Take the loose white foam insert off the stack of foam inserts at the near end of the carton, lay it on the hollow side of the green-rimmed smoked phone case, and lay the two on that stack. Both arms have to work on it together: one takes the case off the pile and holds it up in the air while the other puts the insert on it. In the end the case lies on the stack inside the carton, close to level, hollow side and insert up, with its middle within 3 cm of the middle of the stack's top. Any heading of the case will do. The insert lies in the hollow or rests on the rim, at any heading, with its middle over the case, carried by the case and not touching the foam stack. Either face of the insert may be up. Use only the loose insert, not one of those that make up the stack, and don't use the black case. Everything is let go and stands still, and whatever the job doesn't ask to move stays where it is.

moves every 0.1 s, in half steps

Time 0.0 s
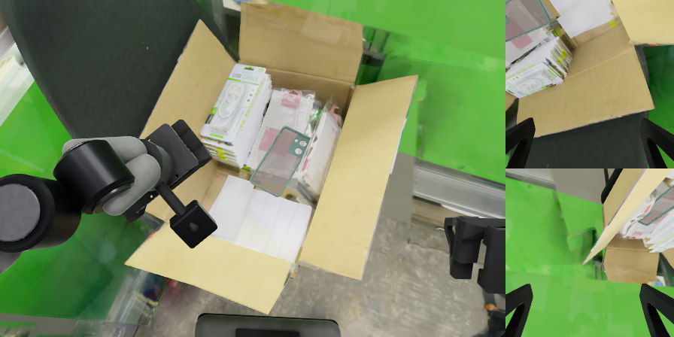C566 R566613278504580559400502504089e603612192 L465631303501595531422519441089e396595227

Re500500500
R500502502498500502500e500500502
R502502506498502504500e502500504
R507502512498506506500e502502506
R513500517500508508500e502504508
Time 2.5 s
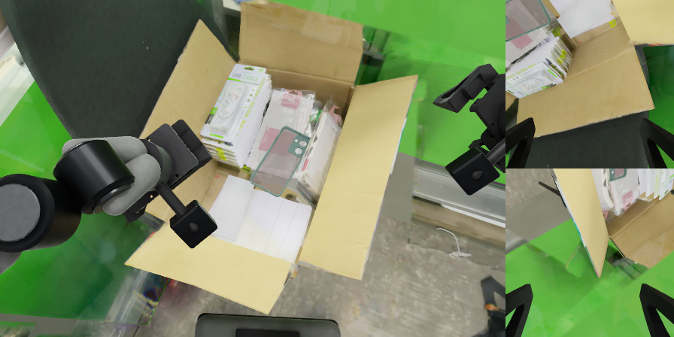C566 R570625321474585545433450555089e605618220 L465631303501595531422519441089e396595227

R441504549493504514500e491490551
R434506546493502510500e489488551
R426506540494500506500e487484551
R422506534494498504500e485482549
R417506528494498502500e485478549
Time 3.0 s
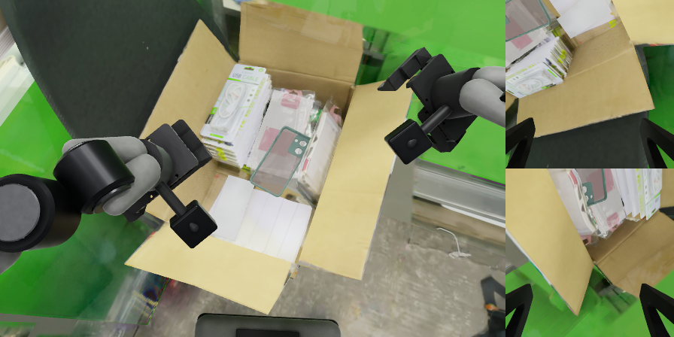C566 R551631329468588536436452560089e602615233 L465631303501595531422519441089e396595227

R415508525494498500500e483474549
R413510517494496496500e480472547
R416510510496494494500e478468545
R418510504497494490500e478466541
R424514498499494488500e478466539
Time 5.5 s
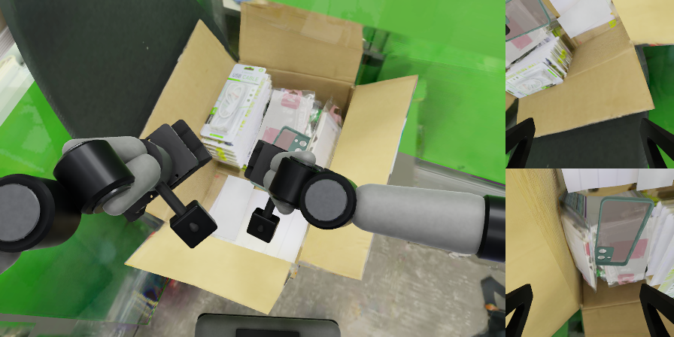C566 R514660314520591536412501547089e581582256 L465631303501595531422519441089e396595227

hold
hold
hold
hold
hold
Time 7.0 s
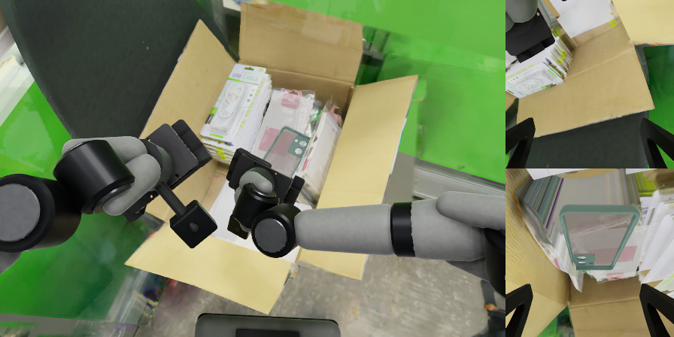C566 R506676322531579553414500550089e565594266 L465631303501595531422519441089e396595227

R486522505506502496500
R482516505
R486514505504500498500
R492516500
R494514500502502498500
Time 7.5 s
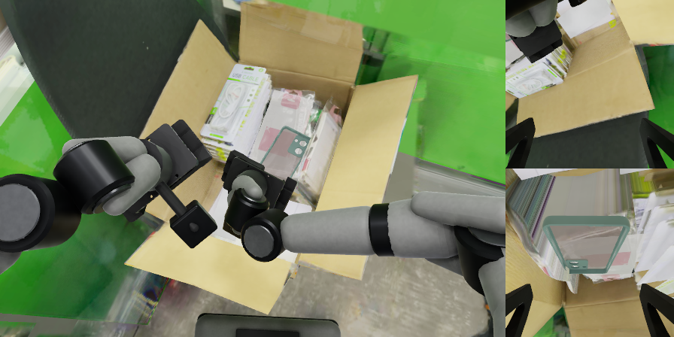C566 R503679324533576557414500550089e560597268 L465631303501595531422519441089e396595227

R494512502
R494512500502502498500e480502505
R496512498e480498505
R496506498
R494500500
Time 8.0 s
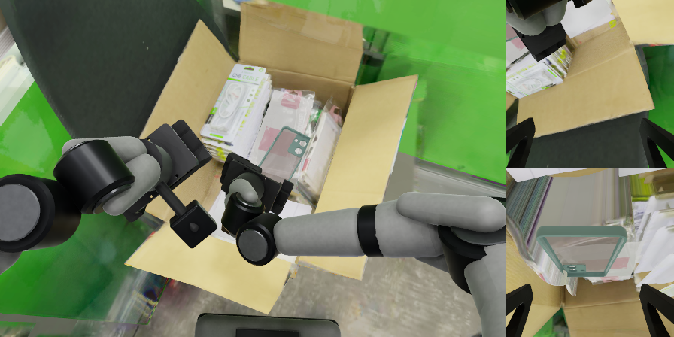C566 R503682324534574558414500551089e557597268 L465631303501595531422519441089e396595227

hold
hold
hold
hold
hold
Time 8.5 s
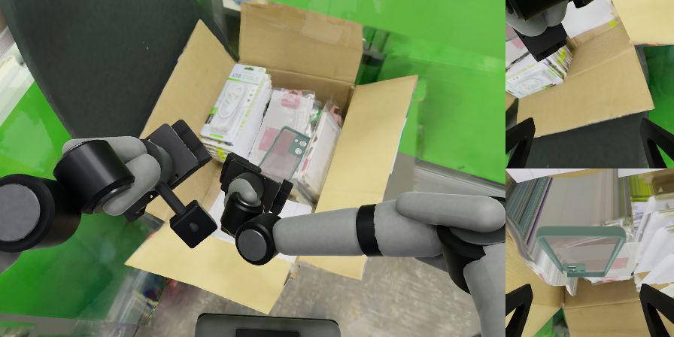C566 R502682324534574558414500551089e557598268 L465631303501595531422519441089e396595227

R502514500
R506530500
R506536498
R502534494
R500526494
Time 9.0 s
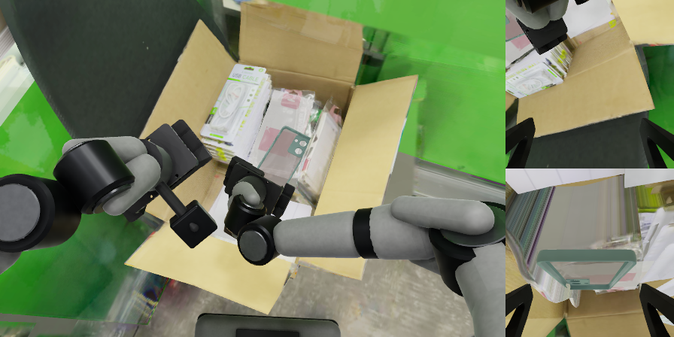C566 R504688324535575556415500552089e556601268 L465631303501595531422519441089e396595227

R498520496
R500514498
R498512500
R498510500
R498512500
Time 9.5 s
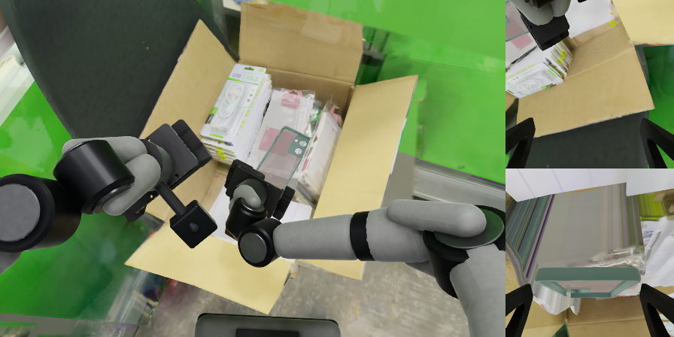C566 R504691324535575556415500552089e555603268 L465631303501595531422519441089e396595227

R498514498
R498514498
R498508498502498498476
R496502500502498498476
R498500500500498500487
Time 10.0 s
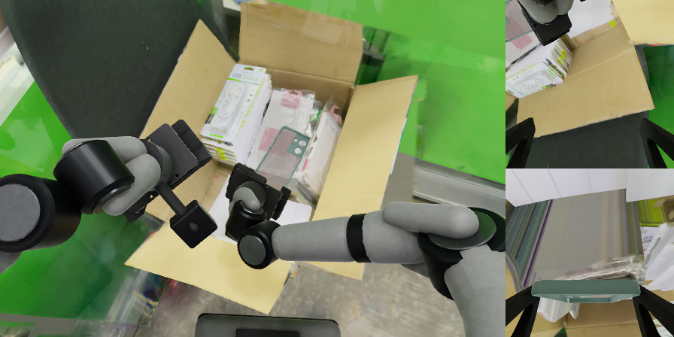C566 R504693324535575557415500552077e555605268 L465631303501595531422519441089e396595227

R500500500500498500489
R500502498500498500489
R500502498500498500489
R498500500
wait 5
R502492500
R502482500
R504452496500498498490
R504426496500496498490
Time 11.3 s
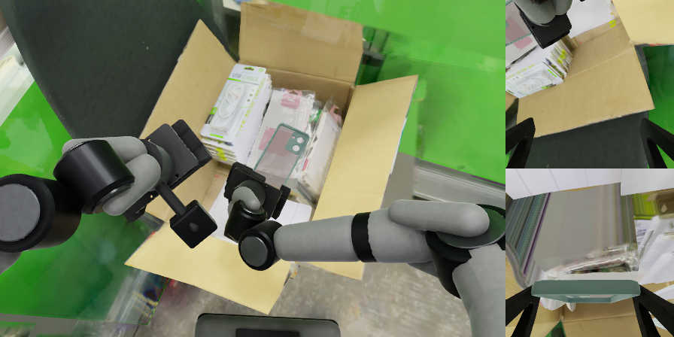C566 R502687323532574559413499549077e557600267 L465631303501595531422519441089e396595227

R510402491500492498490
R519396485500490498490
R536404466500484498490
R551418451500480498490
R561452443500482498490
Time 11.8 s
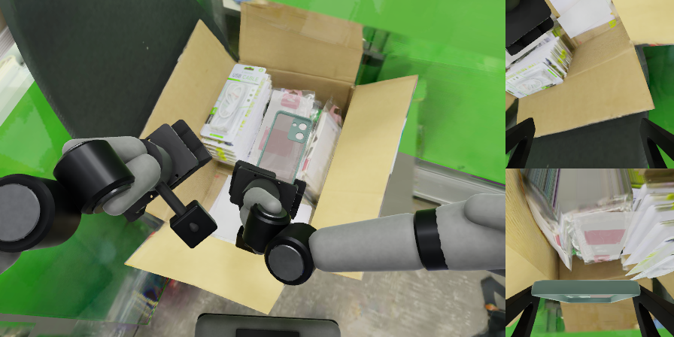C566 R506666316523574563407499536077e568582263 L465631303501595531422519441089e396595227

R561476447500484498490
R550484455500484498490
R533488472500490498490
R525486481502494500490
R521490477502492500490
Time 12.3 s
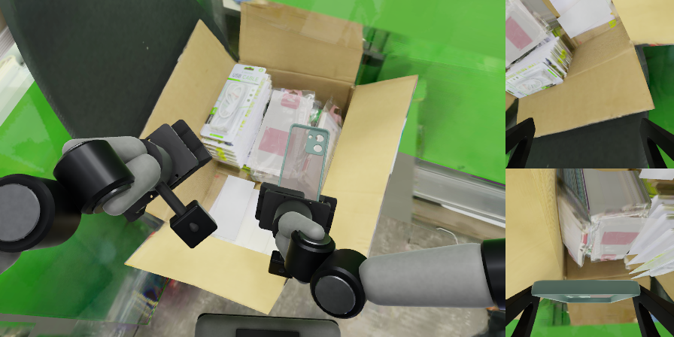C566 R516662306516574565403499525077e578573253 L465631303501595531422519441089e396595227

R524496471500492498490
R521494483502494498490
R515494485500494500490
R513496487
R511496489500498500490
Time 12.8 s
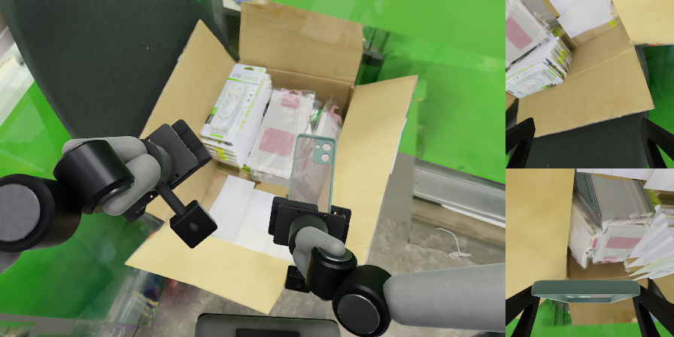C566 R521662300513574566402500520077e582569248 L465631303501595531422519441089e396595227

R510496491
R507496490500496500490
R508496492
R507498490500496498490
R506498494
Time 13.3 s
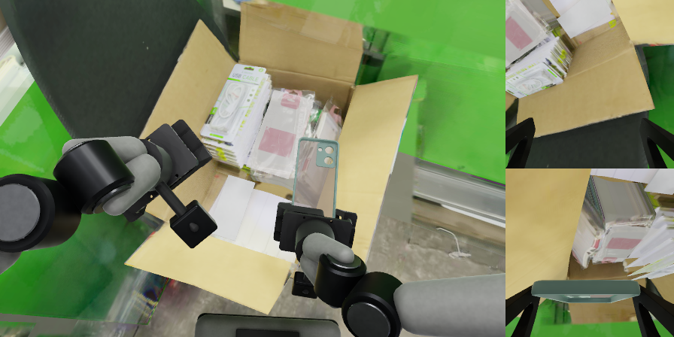C566 R522662298511574566401500517077e583568246 L465631303501595531422519441089e396595227

R502498498e508504494
Re508506496
hold
hold
hold
hold
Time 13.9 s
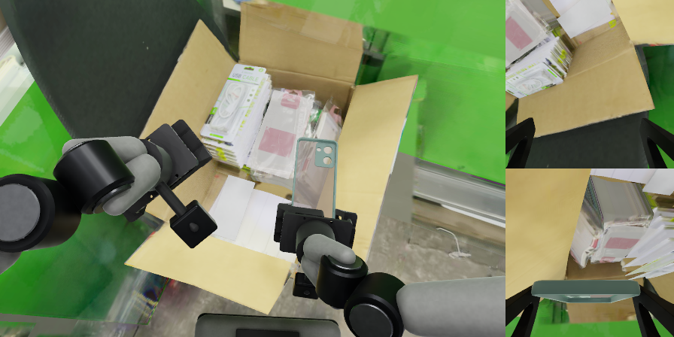C566 R522661298510574566401500516077e584568245 L465631303501595531422519441089e396595227

hold
hold
hold
hold
L496502504e498504496
L485508513504498494500e495512486
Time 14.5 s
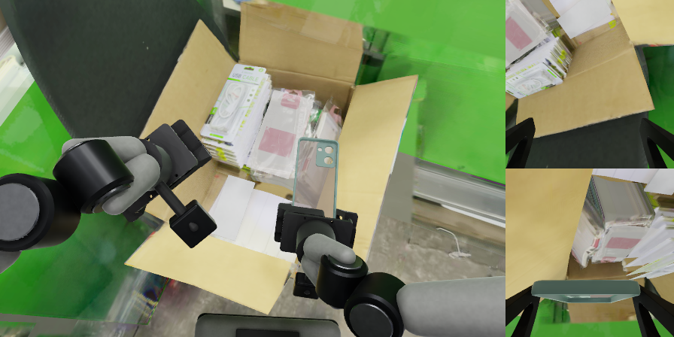C566 R522661298511574566401500516077e584568245 L465631303501595530422520441089e396595227

L467518524507496488500e490528468
L451528529511494481500e487544453
L449538527513496475500e489554445
L447552523512496469500e493566436
L455556516514496465500e500576434
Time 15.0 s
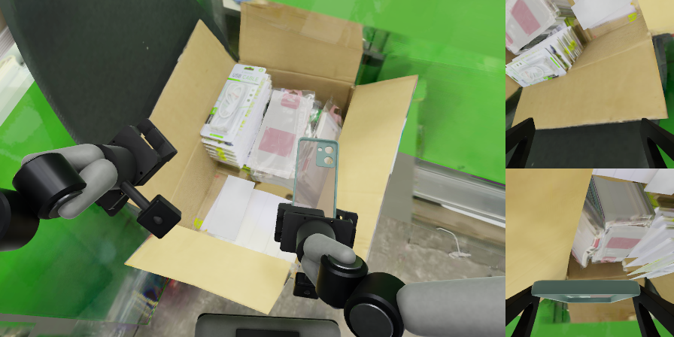C566 R522661298511574566401500516077e584568245 L454641309519590539429540442089e395608215

L470560504514498463500e508586433
L500540496520504459500e521590437
L514522497524506459500e529586444
L529534486518506457500e535582450
L541522484518508459500e540574458
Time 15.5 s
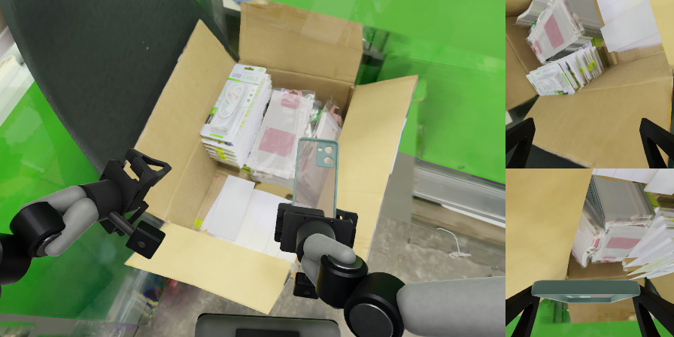C566 R522661298511574566401500516077e584568245 L455654307550572548447569451089e400628201

L543510484516508465500e538562468
L538498490515506473500e531546478
L524494495509504483500e519526489
L510494497506502494500e508512496
L504496500
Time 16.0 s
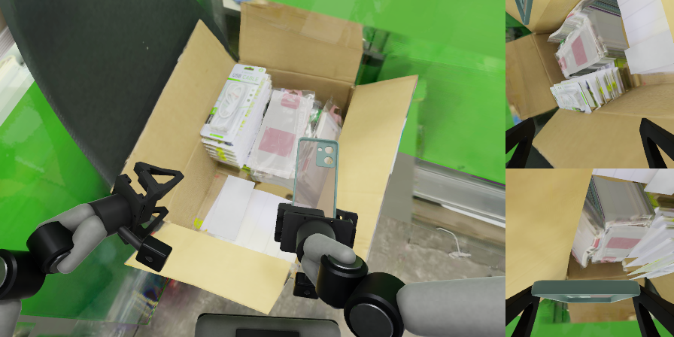C566 R522661298511574566401500516077e584568245 L461655305562559551457580459089e405636197

hold
hold
hold
L504500502e500502502
L504502508500502502500e501504512
L507504514498504506500e499506526
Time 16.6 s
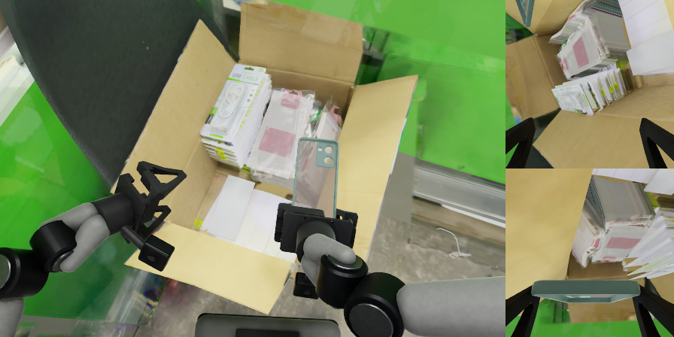C566 R522661298511574566401500516077e584568245 L463655305563559550456581460089e405637199

L507504524497508510500e498506540
L512506529497510512500e497506552
L514506535497512514500e497502560
L522504535497514518500e498500570
L526504537497518524500e500494578
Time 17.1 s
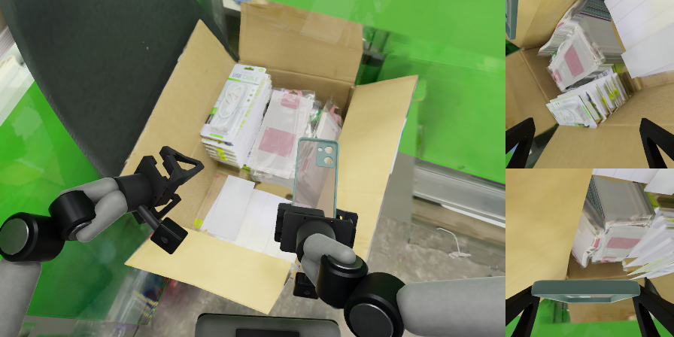C566 R522661298511574566401500516077e584568245 L468658310561567542445574462089e405638210

L532500534497522526500e502488584
L536500532500522530500e503480588
L536498528500524536500e505472586
L535498522500526540500e507464586
L529496520504526542500e508456582
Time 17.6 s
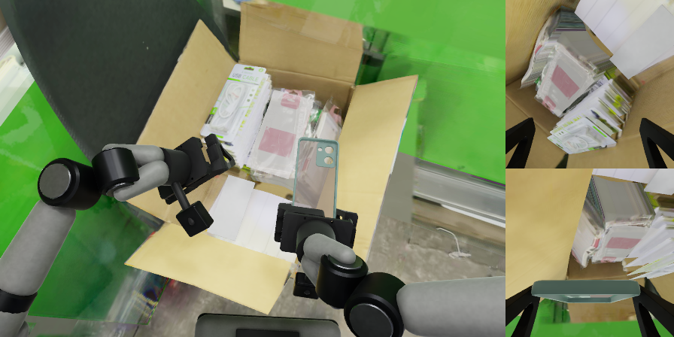C566 R522661298511574566401500516077e584568245 L479660316546585526417551477089e406632233

L523494517506526544500e510452576
L515496513506524546500e512450567
L507494512508522544500e513448559
L501494510508520542500e511450550
L494494508508516538500e510454542
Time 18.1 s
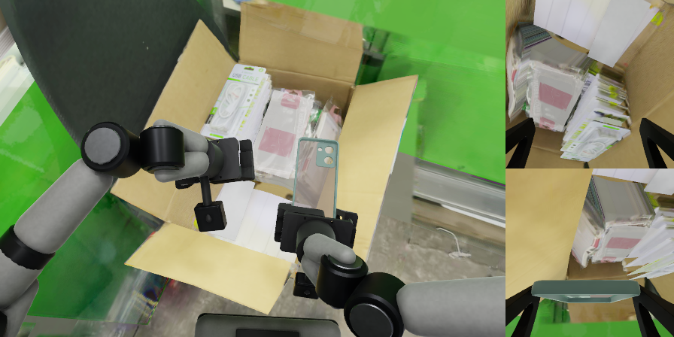C566 R522661298511574566401500516077e584568245 L483661316517596523402518498089e409621247

L490492509508512534500e510460532
L488494509507510526500e507470522
L490496509505504516500e505482512
L492500504502500508500e502492506
L494502502
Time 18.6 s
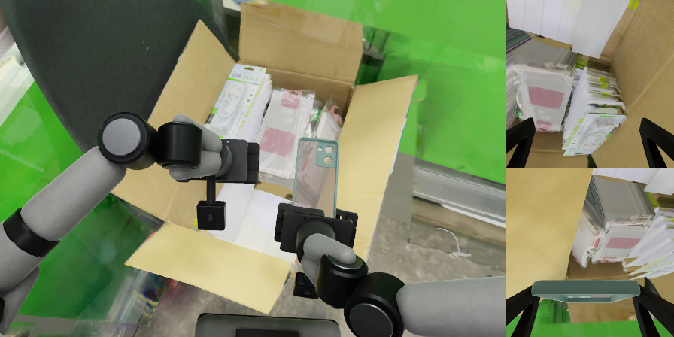C566 R522661298511574566401500516077e584568245 L482660317505596526400504505089e410615252

L494504502
L496504500
L496504500
L496502500
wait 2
L498510504494504500500
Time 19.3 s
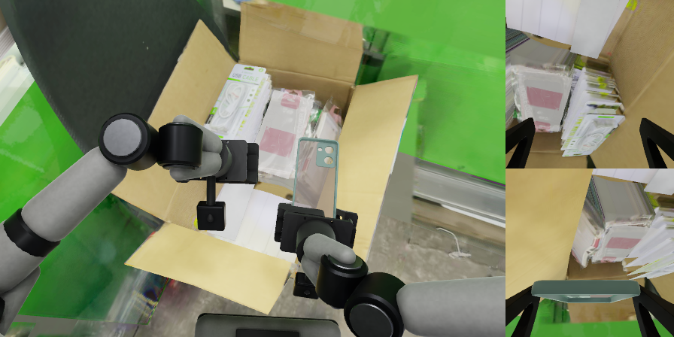C566 R522661298511574566401500516077e584568245 L481661318504596526400503505089e411615253

L500520506490508503500
L504538506480516503500e526474535
L512548505474522503500e541468548
L509552518472522505500
L517550519474524503500
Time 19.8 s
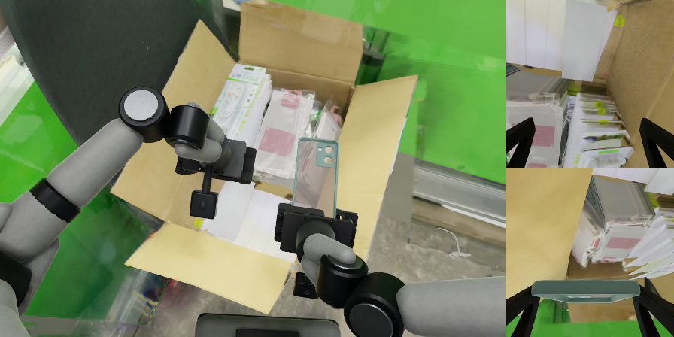C566 R522661298511574566401500516077e584568245 L479672320499600509401498517089e418612260

L523560509478522501500
L520564505482518499500e564504537
L512562505486512501500e558502531
L510560501492508500500
L514556505
